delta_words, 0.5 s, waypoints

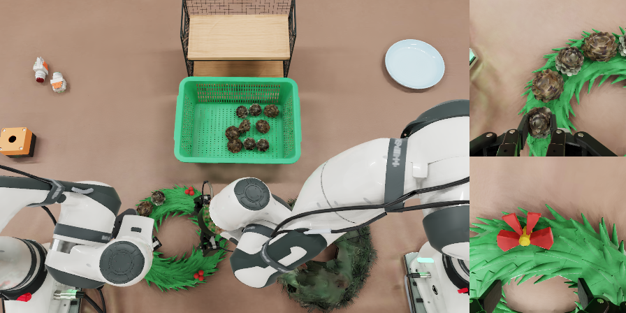R -121 1019 174, -41 91 -8, 19 1 -98, 89. L -264 978 101, -18 97 14, 79 6 62, 30. Camera 1051, -2 93 36, 100 2 0

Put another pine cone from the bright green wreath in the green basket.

R right 3 down 16 near 2 ccw 1 tipright 1 L left 3 up 8 near 1 tipnear 1 close 30
